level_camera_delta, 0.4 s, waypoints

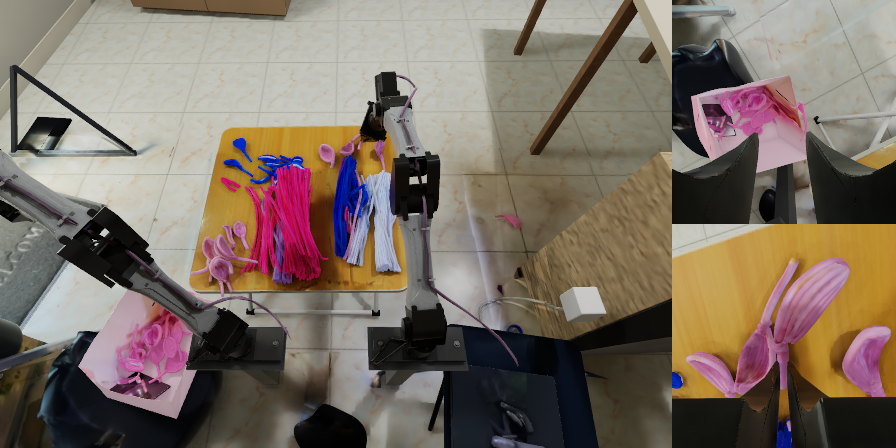R 67 853 795, -24 80 55, 90 39 -17, 5. L -646 641 411, -44 86 26, 50 0 86, 35. Camera 914, -2 87 50, 100 2 0

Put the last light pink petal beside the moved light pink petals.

R500526499495501499496 L500500500500500500501
